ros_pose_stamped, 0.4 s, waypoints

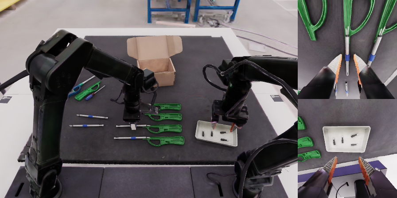R 196 -264 97, -1 0 -100, -24 -97 0, 55. L 272 53 22, -1 0 -100, -100 2 1, 30. Camera -220 -7 623, 73 0 -69, 0 -100 -1
right_pose: {position: {x: 0.1957, y: -0.2640, z: 0.0972}, orientation: {x: 0.993, y: -0.120, z: -0.005, w: 0.002}}
right_gripper: {position: 0.0553}
left_pose: {position: {x: 0.2723, y: 0.0530, z: 0.0222}, orientation: {x: 0.701, y: -0.713, z: -0.005, w: 0.004}}
left_gripper: {position: 0.0296}

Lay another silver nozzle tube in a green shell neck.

right_pose: {position: {x: 0.1955, y: -0.2639, z: 0.0972}, orientation: {x: 0.993, y: -0.120, z: -0.006, w: 0.002}}
right_gripper: {position: 0.0556}
left_pose: {position: {x: 0.2738, y: 0.0575, z: 0.0522}, orientation: {x: 0.751, y: -0.660, z: -0.005, w: 0.004}}
left_gripper: {position: 0.0300}
